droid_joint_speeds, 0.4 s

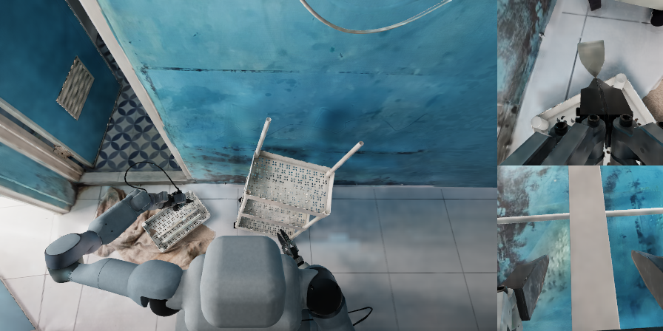R joints -124 65 29 108 -84 16 46, 211 -158 318, 87 49 -2, 7 -9 99, 72. L joints 16 -16 59 -90 -34 -7 35, 381 259 202, 20 -62 -76, -97 -22 -7, 1. Camera 34 -2 1574, 37 -1 -93, 0 -100 1

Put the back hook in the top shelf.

[-0.07, -0.02, 0.03, -0.02, -0.01, 0.00, 0.08, 0.28, 0.11, 0.02, 0.06, 0.22, -0.08, -0.07, -0.04, 1.00]
